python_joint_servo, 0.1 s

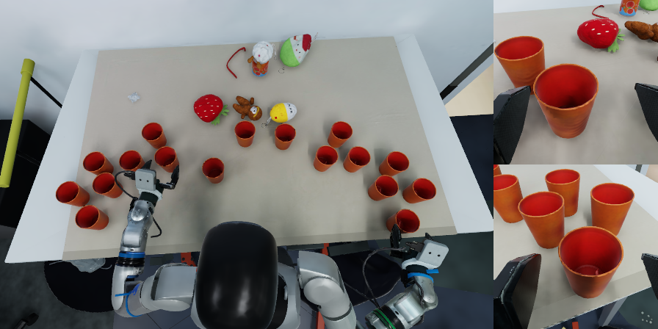R joints 37 -26 -65 -7 42 22 46, 76 -451 105, 87 -34 -35, -36 -93 0, 82. L joints 10 49 18 -22 -45 21 -6, 331 223 104, 93 -27 -24, -27 -96 1, 81. Camera 2 1 872, 38 -3 -93, -9 -100 0
right.servo_j([0.644, -0.449, -1.129, -0.116, 0.739, 0.387, 0.805])
right.gripper.move(0.082)
left.servo_j([0.180, 0.855, 0.318, -0.377, -0.784, 0.372, -0.099])
left.gripper.move(0.081)

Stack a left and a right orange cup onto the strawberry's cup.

left.servo_j([0.177, 0.857, 0.333, -0.384, -0.796, 0.426, -0.028])
left.gripper.move(0.082)
